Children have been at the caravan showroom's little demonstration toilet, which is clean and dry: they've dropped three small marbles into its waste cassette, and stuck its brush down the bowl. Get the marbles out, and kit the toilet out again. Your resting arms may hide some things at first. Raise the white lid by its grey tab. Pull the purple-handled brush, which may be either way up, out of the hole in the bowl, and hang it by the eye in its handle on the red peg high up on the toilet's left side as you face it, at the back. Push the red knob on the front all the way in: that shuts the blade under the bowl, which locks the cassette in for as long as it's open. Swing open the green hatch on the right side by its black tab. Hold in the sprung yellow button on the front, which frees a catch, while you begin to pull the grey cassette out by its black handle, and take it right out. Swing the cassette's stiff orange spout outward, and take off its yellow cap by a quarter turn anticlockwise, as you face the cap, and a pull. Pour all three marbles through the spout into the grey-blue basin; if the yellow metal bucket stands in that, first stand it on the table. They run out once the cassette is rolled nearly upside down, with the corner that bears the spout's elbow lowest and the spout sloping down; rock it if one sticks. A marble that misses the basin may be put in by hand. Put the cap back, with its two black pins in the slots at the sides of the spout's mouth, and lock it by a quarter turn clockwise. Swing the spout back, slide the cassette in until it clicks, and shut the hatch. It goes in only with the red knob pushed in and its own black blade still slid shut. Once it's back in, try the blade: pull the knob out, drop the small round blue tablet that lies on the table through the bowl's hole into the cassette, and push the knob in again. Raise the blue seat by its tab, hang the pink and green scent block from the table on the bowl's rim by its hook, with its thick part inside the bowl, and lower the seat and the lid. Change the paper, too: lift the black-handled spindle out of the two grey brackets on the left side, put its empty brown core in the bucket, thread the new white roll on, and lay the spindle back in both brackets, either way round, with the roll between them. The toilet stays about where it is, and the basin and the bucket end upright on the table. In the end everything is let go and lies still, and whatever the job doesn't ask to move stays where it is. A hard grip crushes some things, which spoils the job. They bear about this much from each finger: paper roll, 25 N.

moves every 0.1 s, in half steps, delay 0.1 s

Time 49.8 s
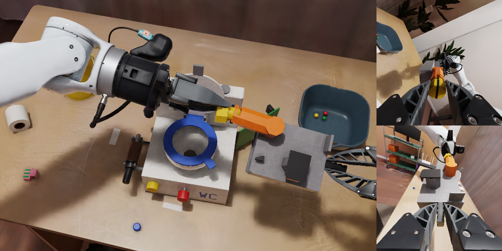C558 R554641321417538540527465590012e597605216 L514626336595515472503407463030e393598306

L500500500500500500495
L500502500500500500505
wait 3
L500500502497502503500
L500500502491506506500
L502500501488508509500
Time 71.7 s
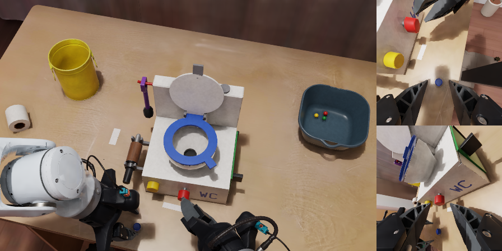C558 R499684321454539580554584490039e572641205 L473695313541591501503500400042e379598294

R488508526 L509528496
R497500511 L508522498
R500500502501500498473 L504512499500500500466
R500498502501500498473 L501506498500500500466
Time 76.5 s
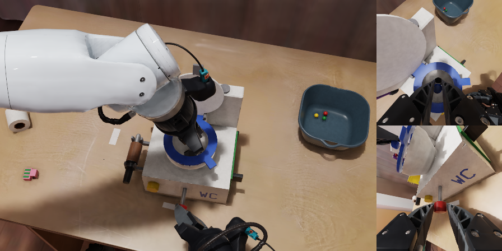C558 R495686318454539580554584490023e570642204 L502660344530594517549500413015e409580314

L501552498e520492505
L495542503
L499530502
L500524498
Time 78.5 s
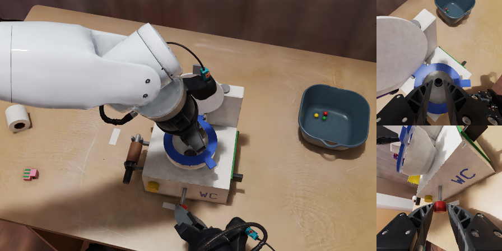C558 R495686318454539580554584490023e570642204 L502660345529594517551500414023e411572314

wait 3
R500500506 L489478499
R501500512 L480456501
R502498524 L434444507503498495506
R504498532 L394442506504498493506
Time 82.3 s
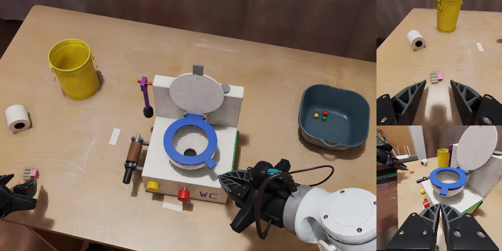C558 R514667327435553554564501577000e592619222 L414691335511571570599499485048e360590255

R476496537
R487486522
R498476509
R504462507
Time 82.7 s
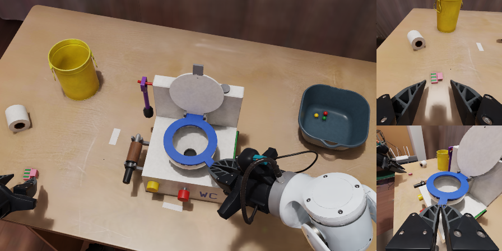C558 R510666331435553554564501577000e589624228 L414691335511571570599499485048e360590256

R504450509
R506422525 L501508506500496500500
R508402539 L501514512500490500500
R512400563506502500500 L505524519500488502500
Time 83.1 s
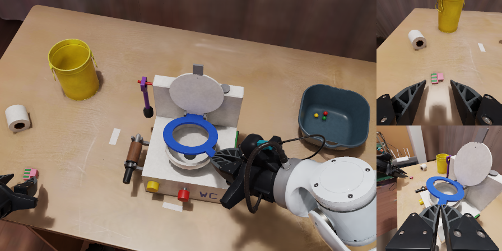C558 R510659332435554553564502576000e590622229 L414691335510571570599499487048e361590258

R514410579 L508532525500484502500
R519436592 L507532521499494502500
R519450600 L506530515
R514476573 L500520515
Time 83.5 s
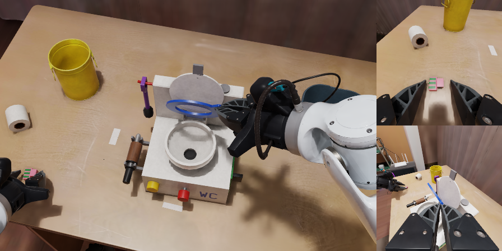C558 R513641349435553554565501576000e588621242 L415697341503571571600500497048e368587281

R509486545 L503512512
R516484504 L501506506500500500468
R523472476 L500502502500500498468
R502448491493504487500 L500500500500500498481
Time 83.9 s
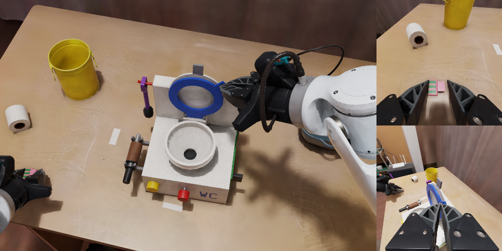C558 R515638355435552555565501576000e586618250 L415699343503571571600500496032e371587285

R473434517482508478500 L500502498500500500491
R444428556484506477500 L500500498500500500491
R444452580484506477500e473346619 L500500498500500500491
R468482570488506478500
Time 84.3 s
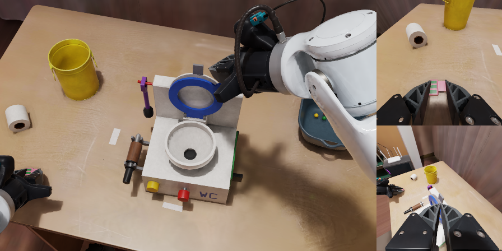C558 R509629359445567549569503573000e583608262 L415699343503570571600499496027e371587285

R487490553494506483500
R494500526496504493500e482462525
R501494510
R505494503
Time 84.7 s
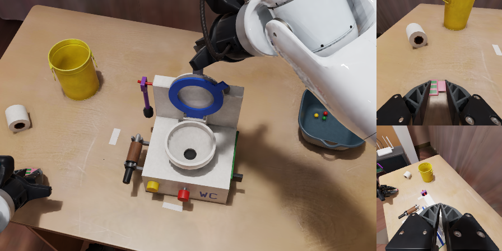C558 R505628368452574547571501571000e578593274 L415699343503570571600499496027e371587285

R505494503
R503494503
R503496503
R502496501
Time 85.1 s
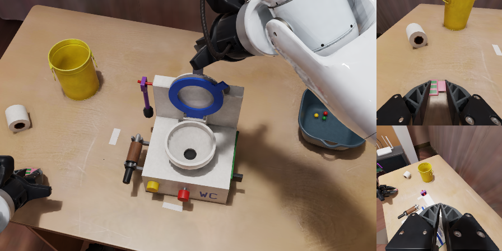C558 R505627368453574547571500571000e578593274 L415699343503570571600499496027e370587284

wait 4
L502478500
L502454500498502500490
L524412504496530499490
L543380506494556500490
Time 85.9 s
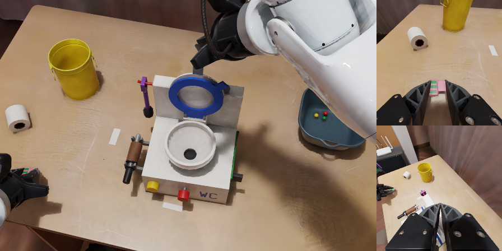C558 R505627368453574547571500571000e578592274 L415696341503572570600501495027e367586279

L565362504495568497490e471546322
L575350503496576501490e490518395
L582368500499572504490e499492480
L597394500500564502490
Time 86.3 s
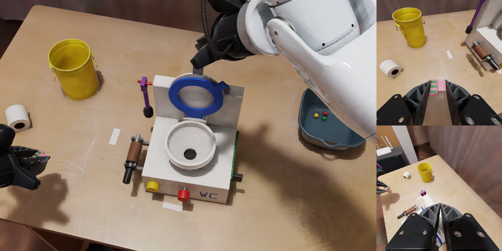C558 R505627368453574547571500571000e578592274 L430671340536576554584499445027e360592250

L615424491500560502490
L622436493504558499490
L628454490503554497490
L628464492503550497490
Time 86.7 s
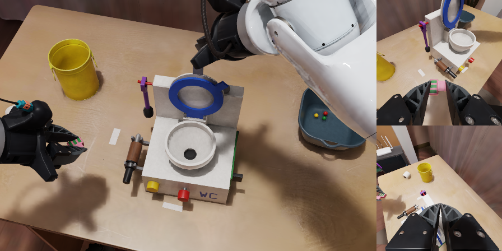C558 R505627368453574547571500571000e578592274 L451657337554576535556498417027e361588261

L633482489505546495490
L634494492504542493490
L632514491502530493490e571500610
L630526493502520493490e579522599
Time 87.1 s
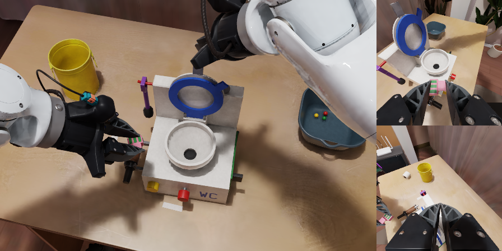C558 R505627368453574547571500571000e578592274 L481653335567572517524500403027e373581287

L617540491499512494490
L596546496
L551528499
L518508497
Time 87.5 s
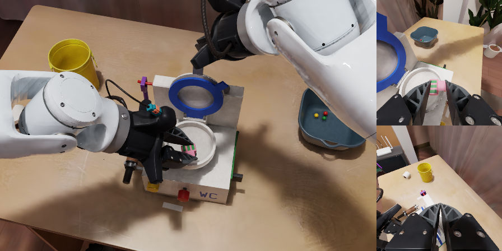C558 R505627368453574547571500571000e578592274 L502660334570571512517500401027e387585303

L503498503
hold
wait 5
L500506500
L500512500500500498490
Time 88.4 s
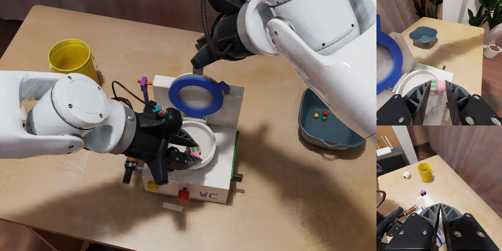C558 R505627368453574547571500571000e578592274 L503660335570570512517500401027e388585304

L500516498
L499518496500498498490
L500516498
L497516497500500498490
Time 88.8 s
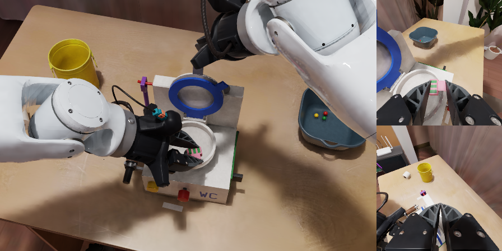C558 R505627368453574547571500571000e578592274 L504663334571569512518499402027e389586304

L498514499
L498514499
L498514499
L498516499
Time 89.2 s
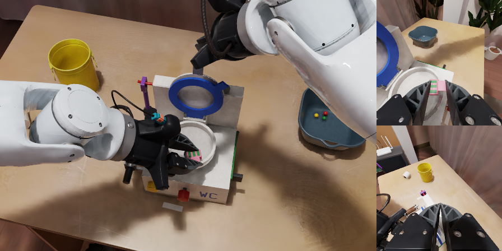C558 R505627368453574547571500571000e578592274 L504665334572568512518499402027e389588304

L498514500
L498512500
L500512500
L498510499
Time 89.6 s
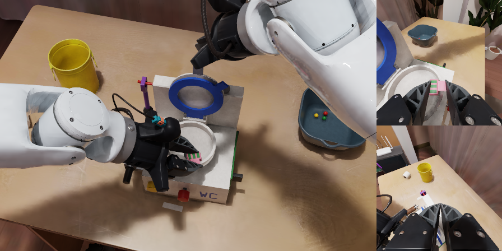C558 R505627368453574547571500571000e578592274 L504667334572568512518499402027e389588304

L498506499
hold
hold
L498502500500500500514
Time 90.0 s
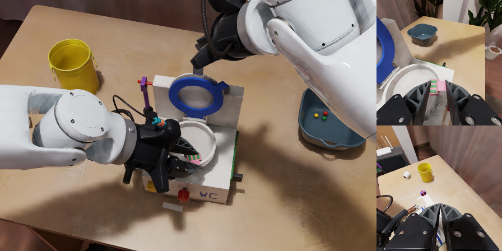C558 R505627368453574547571500571000e578592274 L504668334572568512518499402027e389589305

L500502500500500500514
L500500500500500500510
hold
hold
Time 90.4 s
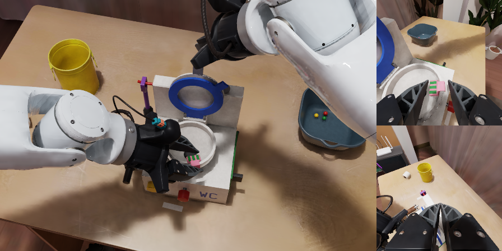C558 R505627368453574547571500571000e578592274 L504668334572568512518499402039e389589305

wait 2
L496484499
L491468498
L467440498501504496500
L444418500502506491500
